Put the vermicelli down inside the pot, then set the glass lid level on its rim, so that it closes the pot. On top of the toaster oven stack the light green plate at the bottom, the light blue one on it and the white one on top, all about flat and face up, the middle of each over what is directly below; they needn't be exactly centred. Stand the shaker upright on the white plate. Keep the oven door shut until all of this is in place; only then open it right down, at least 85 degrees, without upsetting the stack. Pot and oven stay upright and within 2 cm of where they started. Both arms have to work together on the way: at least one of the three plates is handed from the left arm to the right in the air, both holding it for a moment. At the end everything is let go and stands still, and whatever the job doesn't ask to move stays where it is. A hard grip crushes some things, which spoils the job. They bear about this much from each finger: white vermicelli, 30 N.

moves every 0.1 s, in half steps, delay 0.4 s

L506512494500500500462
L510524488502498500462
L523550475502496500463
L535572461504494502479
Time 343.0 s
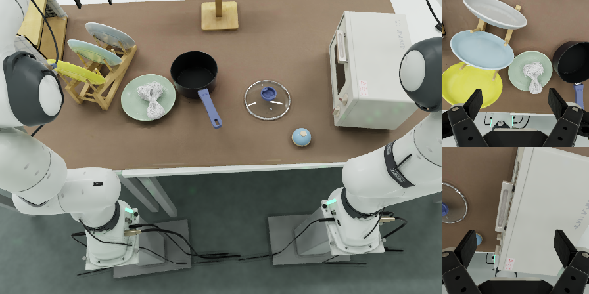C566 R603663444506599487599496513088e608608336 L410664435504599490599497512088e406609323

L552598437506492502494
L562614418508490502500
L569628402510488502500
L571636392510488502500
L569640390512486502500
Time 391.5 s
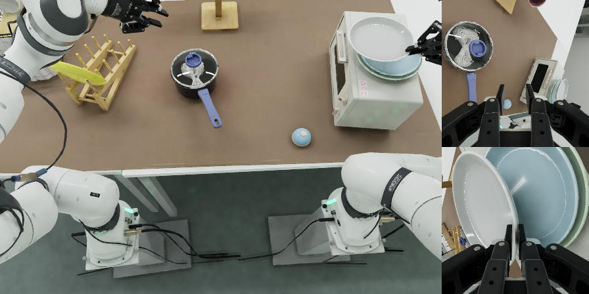C566 R637677405450576542557565450010e619619270 L463654413564569534561427533032e400613273

R510496502
R510496502
R510496502
R510498502
R508500502
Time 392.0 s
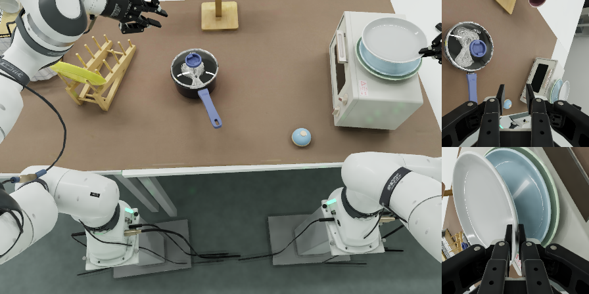C566 R643676403451575544554566448010e618619269 L463653412564569534561427532032e400613272

R504500502
R502502502
hold
hold
hold
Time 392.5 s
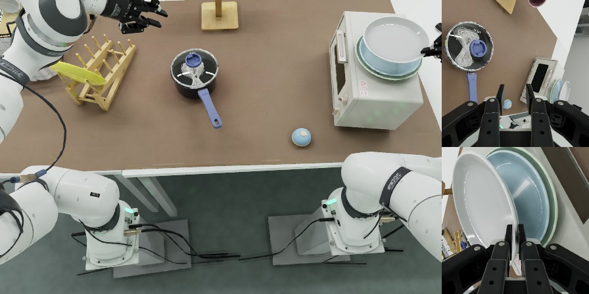C566 R644676403451575544556566450010e618619270 L463653412564569534561427532032e400613272

R496496500
R496496500
R496496500
R496498500
R496498500
R498506502
R498514504498500500491
R500524506
R502534508496500502491
R502540508
R500540508
R498536508
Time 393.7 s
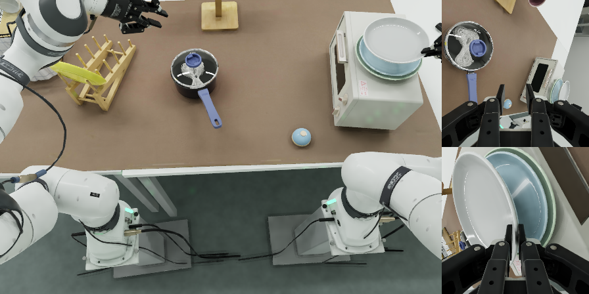C566 R645676403451575543556566449010e618618271 L463653412564569534561427532032e400613272

R496532510
R496524510
R496518510
R496514510502502500519
R496512510504502500519
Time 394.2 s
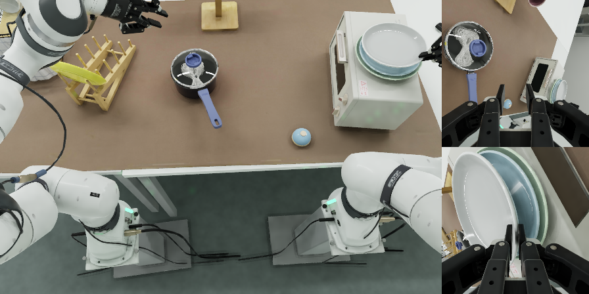C566 R645681403450577541556564448010e619617273 L463653412564569534561427532032e400613272

R496510508502502500519
R494506506502502502509
R502498496
R512492488
R521488481
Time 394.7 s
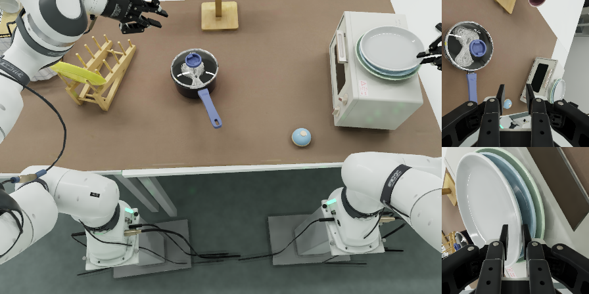C566 R646683404451577541556564447024e619617273 L463653412564569534561427532032e400613272

R527486473
R531474467
R533464461
R517446452494492496500
R501432446490486492500
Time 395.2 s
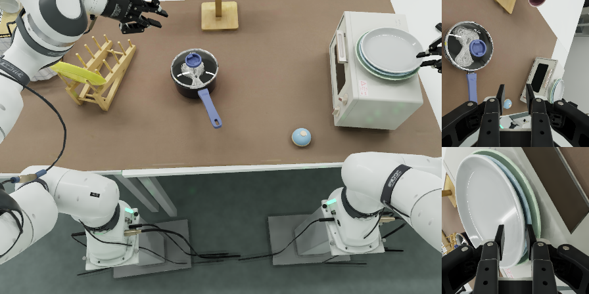C566 R647684404451576543555565447029e619617273 L463653412564569534561427532032e400613272

R448444439479472479500
R402464435469460471500
R360482434461450463500
R342494434455446459500
R338498434453446457540
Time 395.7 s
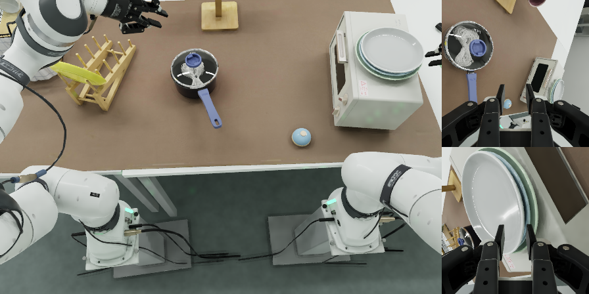C566 R648678399448575540556566450029e619617272 L463653412564569534561427533032e400613272

R342498434453446455540
R348502434455446455540
R354506438455446455540
R363530446455446455534
R369552456455448455522
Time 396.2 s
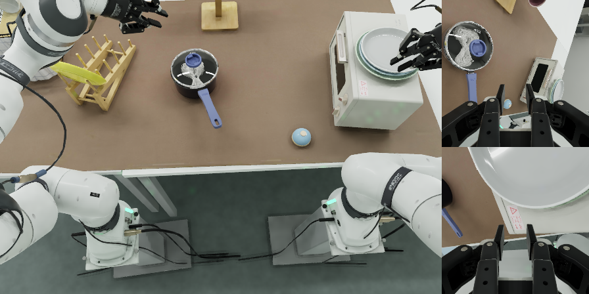C566 R618676390454589504582544464036e616617273 L463653412564569534561427533032e400613272

R389588467459454459510
R403614475461458461500
R428642484469468469500
R448662493477478473500
R472674493483486480500
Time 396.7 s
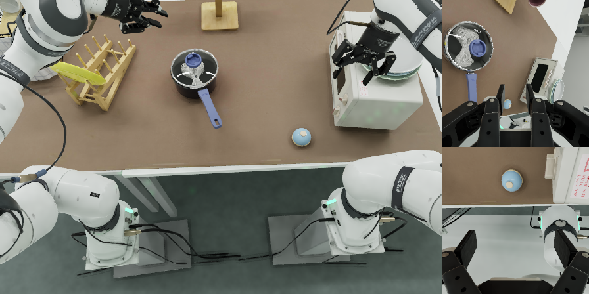C566 R585682378479593471598519492088e617613281 L463654413564569534561427533032e400613272

R486676492486490482500
R496656492490492486500
R498634492492494488500
R500600494494494490500
R502572496496494492500
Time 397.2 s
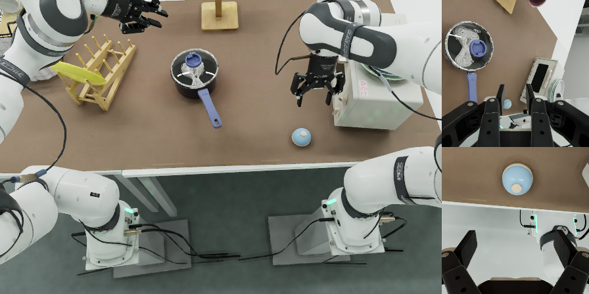C566 R570710375499589454599506510088e611606303 L463654413564569534561427533032e400613272

R504540498498494492500
R506518500500496494500
R508504500500496494500
R508498500502496494500
R508498500500496494500
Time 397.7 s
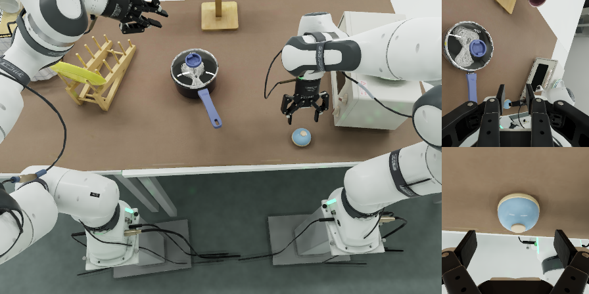C566 R568733374504587450599502512088e606605318 L463654413564569534561427533032e400613272

R508498500500496494500
R510498500500496494500
R510498502500496494500
R510496502
R506496502
R504496502
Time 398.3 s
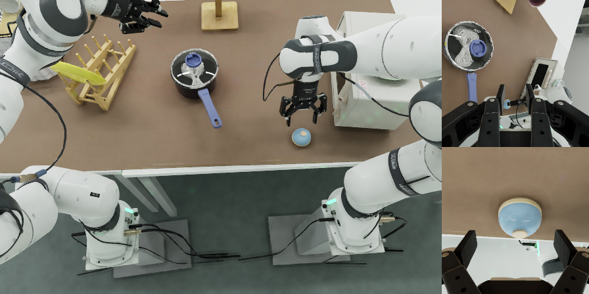C566 R568734374505586450599502513088e605605320 L463654413564569534561427533032e400613272

R502496502
R502496502
hold
hold
hold
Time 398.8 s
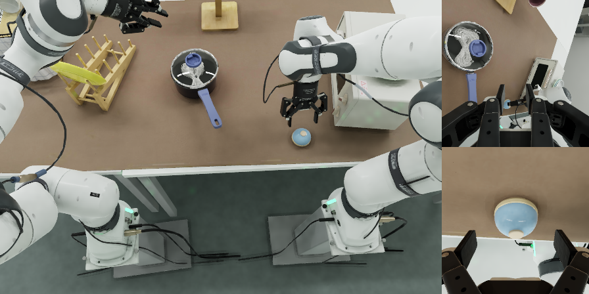C566 R569734374507586450599500515088e605605320 L463653413564569534561427533032e400613272

hold
hold
hold
R500510496
R500518490
